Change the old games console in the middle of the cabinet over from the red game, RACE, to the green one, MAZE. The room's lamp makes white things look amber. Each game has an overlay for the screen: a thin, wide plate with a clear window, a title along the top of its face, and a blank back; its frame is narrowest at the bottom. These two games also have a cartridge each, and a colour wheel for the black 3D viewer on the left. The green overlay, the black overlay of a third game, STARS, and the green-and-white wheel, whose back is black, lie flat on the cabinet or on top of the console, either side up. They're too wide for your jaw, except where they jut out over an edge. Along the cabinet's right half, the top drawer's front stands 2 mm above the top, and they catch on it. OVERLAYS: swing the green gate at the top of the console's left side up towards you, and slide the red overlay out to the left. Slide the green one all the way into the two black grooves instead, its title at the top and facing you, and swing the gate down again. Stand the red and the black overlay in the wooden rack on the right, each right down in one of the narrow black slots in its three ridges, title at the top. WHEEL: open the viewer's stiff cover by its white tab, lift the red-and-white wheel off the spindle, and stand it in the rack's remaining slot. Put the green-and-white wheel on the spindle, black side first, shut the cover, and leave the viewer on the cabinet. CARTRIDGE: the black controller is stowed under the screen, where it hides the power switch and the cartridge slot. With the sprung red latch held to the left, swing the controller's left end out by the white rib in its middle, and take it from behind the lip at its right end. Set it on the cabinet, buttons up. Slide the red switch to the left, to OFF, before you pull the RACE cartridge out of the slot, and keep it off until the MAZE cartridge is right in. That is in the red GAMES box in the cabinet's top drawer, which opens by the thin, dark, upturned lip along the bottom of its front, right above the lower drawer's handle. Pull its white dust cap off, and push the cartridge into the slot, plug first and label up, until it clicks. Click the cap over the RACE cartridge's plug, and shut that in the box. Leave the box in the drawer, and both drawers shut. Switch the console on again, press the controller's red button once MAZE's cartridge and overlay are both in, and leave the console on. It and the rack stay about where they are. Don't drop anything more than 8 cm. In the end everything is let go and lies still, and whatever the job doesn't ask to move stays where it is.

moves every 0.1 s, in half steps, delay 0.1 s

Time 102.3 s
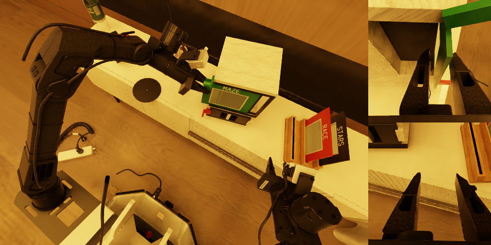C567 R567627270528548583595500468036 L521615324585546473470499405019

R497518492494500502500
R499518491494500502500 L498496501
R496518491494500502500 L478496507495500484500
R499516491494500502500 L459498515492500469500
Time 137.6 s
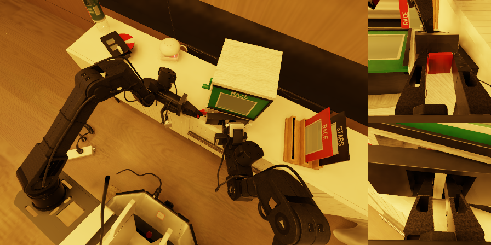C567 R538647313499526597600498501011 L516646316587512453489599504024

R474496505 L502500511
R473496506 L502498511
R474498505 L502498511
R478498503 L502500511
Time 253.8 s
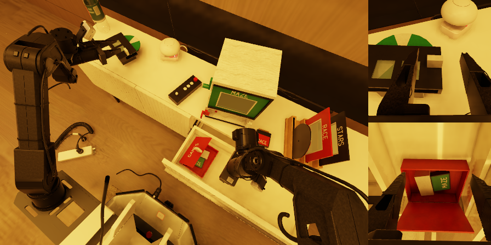C567 R537662269490599507443500418070 L434630388578526557559500419044

hold
R487494516510500512465
R471488529523500523465
R469484530525500527478
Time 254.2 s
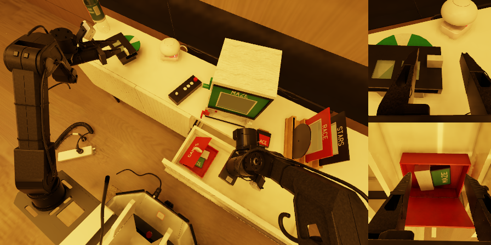C567 R534661272481597514443501418039 L434630388578526557559500419044

R471482524524500525500
R469482523522498526500
R466482520520496527500
R463484520519496528500
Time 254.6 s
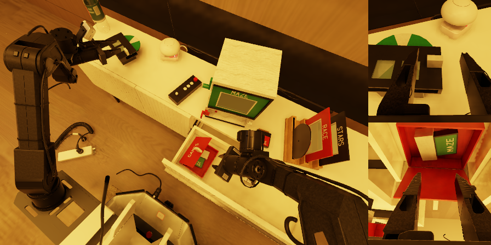C567 R526657277462588528444502417035 L434630388578526557559500419044

R460486519517496529500
R454484525515500531500
R447480533515504531500
R450506533509502518500
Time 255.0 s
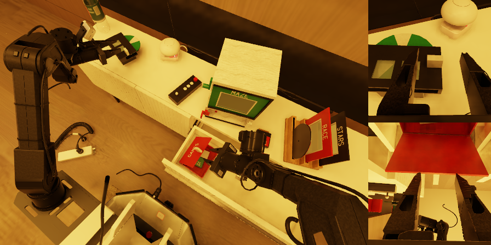C567 R519653282446575538444501417035 L434630388578526557559500419044

R452532529503498508500
R458544523
R464542519
R478526510
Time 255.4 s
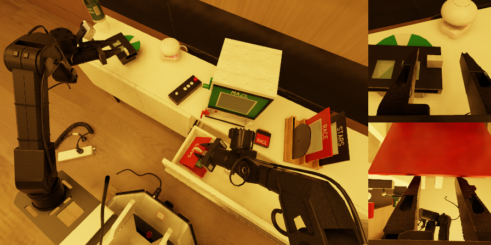C567 R510658288441571540444500417035 L434630388578526557559500419044

R488512503
R497502502500500500466
R498498504502500499466
R498498504502500499480
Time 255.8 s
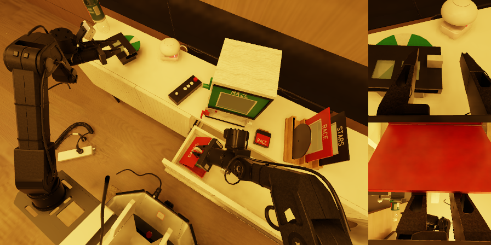C567 R510660288442571540444500417008 L434630388578526557559500419044

R496498501500500500493
R496498501500500500493
R496498501500500500493
R496498501
R496498501
R517496489
R537496476
R553496467
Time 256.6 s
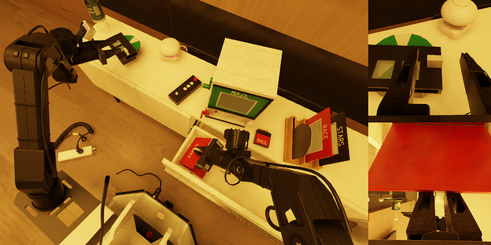C567 R511660286441571539445500417008 L434630388578526557559500419044

R559494470
R559496470
R557496470
R538496482
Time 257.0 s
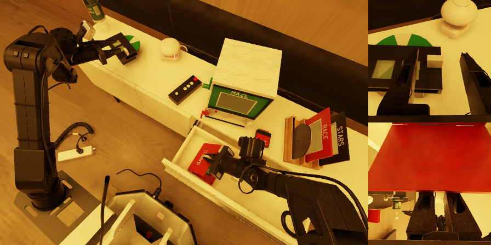C567 R521660279441571539444500417008 L434630388578526557559500419044

R520494494
R496492508492500488493
R482488517486498476493
R472490519481498472493
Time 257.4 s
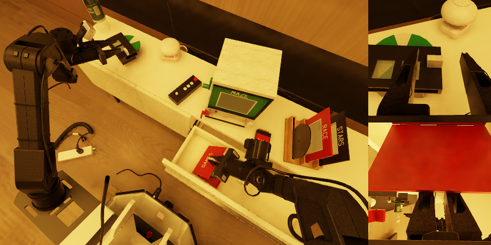C567 R522660279448578535443500418008 L434630388578526557559500419044

R469492518482498473493
R468494521482498473493
R467494522482496473493
R466496520482496473493
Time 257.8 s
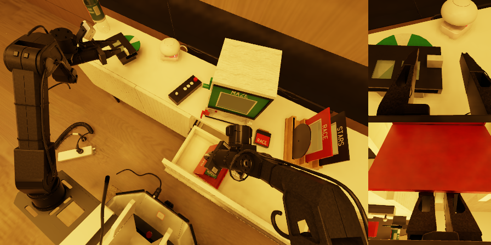C567 R519659282463590525443500418008 L434630388578526557559500419044

R466500520483498475493
R463504520482498473493
R463506520482496473493
R463508520482496473493
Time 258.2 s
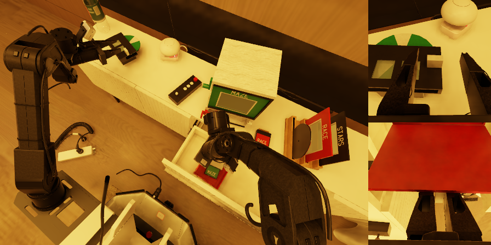C567 R514659285485598510443500418008 L434630388578526557559500419044

R463510520482496473493
R471510514490496485493
R477508508497496495493
R486504504500498500527
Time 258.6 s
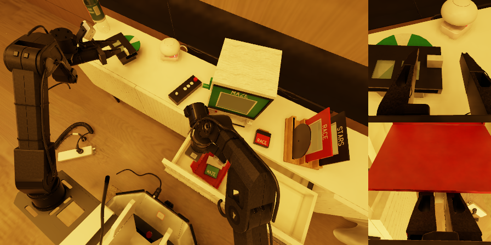C567 R510660287497600502444500417008 L434630388578526557559500419044

R492500503501500502527
R495498503501500502520
R496498501
R497498502
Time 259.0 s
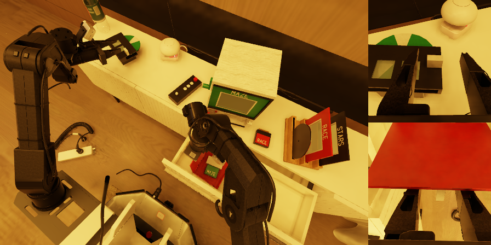C567 R510660288496600503444500417034 L434630388578526557559500419044

hold
R496500501
R496458498504496507500
R499414498509494513500
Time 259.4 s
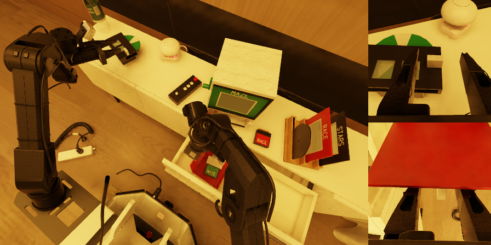C567 R509659287495600502444499417034 L434630388578526557559500419044

R514420500511482505534
R529448500511472495534
R531480492505468489520
R527492487502466489500
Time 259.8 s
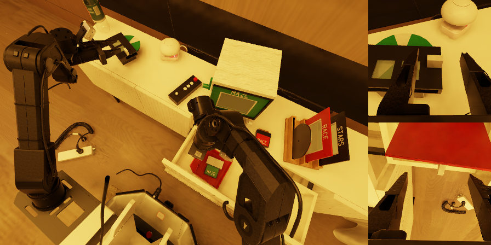C567 R513648287494600507461504408067 L434630388578526557559500419044

R528494491503468491500
R529492493503468491500
R530494495503468491500
R528496496505468489500
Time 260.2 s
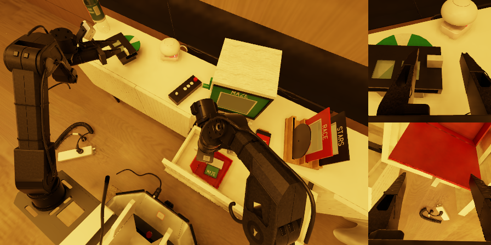C567 R517648285499600508486507401068 L434630388578526557559500419044

R527500494504468488500
R526500492504468488500
R527502494505468489500
R527504494505468489500
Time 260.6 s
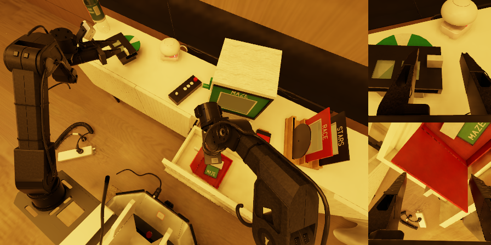C567 R522649284505599511513511401068 L434630388578526557559500419044

R527506494504468488500
R524506493504468488500
R522508493504468488500
R522510490504468488500
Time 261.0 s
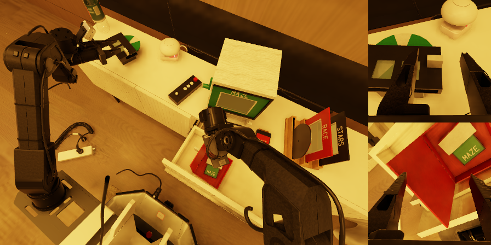C567 R526651283510598516538511408068 L434630388578526557559500419044

R519512490504468488500
R519510490504468488500
R517510489504468488500
R517510486506468487500
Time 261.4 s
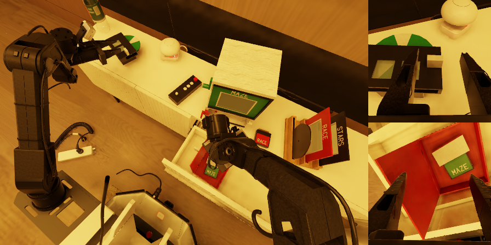C567 R529654281513597521560509421068 L434630388578526557559500419044

R514512486506468487500
R512512485504470488500
R508506490502484492500
R508504490503484493500
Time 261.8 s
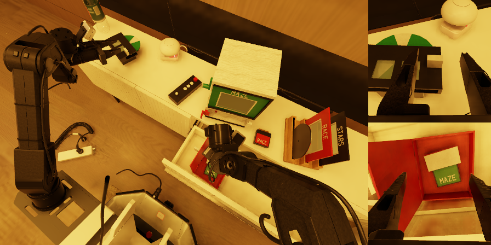C567 R531656279516595527576505435068 L434630388578526557559500419044

R504504492504478492500
R504506488502480492500
R503506486502480492500
R501506487502476492500
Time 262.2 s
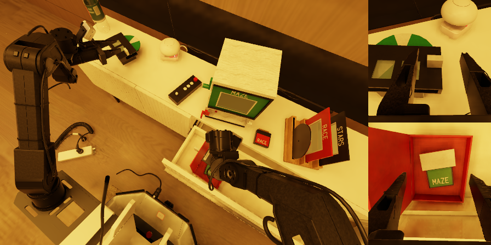C567 R531657277517593531585502448068 L434630388578526557559500419044

R501504487502480492500
R503502493502490496500
hold
hold
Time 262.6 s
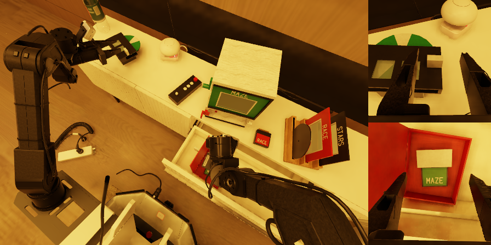C567 R531658276517593534590500456068 L434630388578526557559500419044

hold
hold
R494524487487498509500 L521498481485494496500
R485548477472494516500 L542498462470488491500
R486560471466494518500 L558492447466488489500
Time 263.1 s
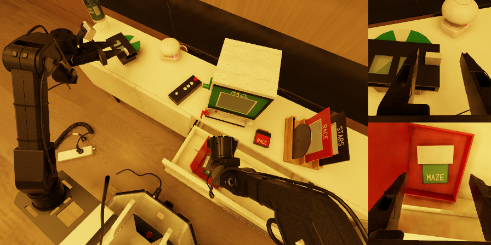C567 R530661274511596527591502458068 L437631385576530558563490423044

R485566469466494518500 L557492445469488489500
R492574481476496511500 L548498446467488490500
R497582495487498506500 L547500447468490492500
R498566497492498503500 L533498464479494494500
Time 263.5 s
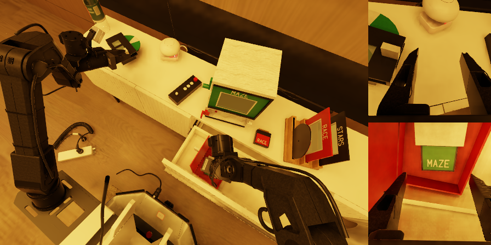C567 R528673270501599512592504461068 L446630375572538558568470434044

R499562498 L536498460477494494500
R498564504 L540504452468490492500
R499564506 L550502438466492492500
R497562499 L550502438466492492500
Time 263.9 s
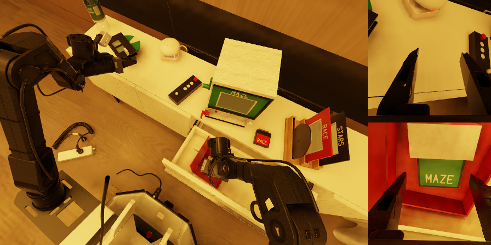C567 R528684271501599511592504461068 L454631367571545554571454446044

R499538498 L547502437464494493500
R498518501 L546502439464494493500
R498506501498500501460 L545500441465494494500
R499502503500502500460 L548500442465494494500
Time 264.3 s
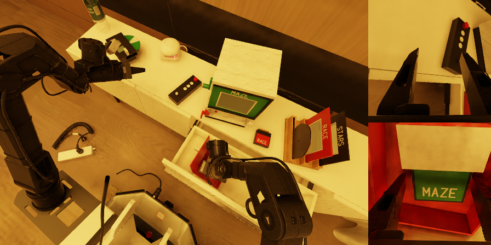C567 R527689270501600509592503461062 L461632356570554547571441462044

R499502503500500500460 L548498442465496494500
R498502501500500500460 L547494445467496493500
R497472499500500500460 L544494447468496495500
R497442499 L542494448468496495500
